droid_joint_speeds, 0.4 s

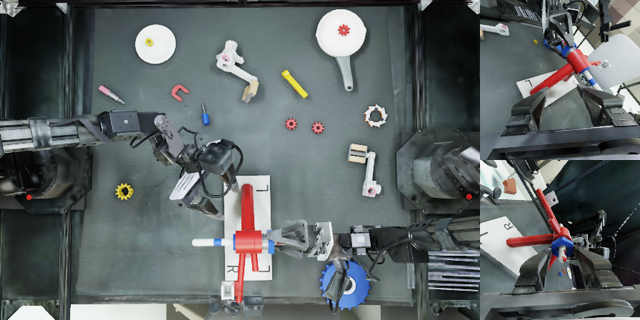R joints 36 13 55 37 -73 -78, -143 -60 143, -3 100 -1, 42 2 91, 43. L joints 14 8 34 92 -52 -88, -69 31 126, -66 -60 -45, -74 45 50, 61. Camera -21 -3 832, 6 1 -100, 0 -100 -1

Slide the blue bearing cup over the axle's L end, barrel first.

[-0.02, -0.04, 0.02, -0.01, 0.03, 1.94, 1.00, 0.00, 0.00, 0.00, 0.00, 0.00, 0.00, 0.00]
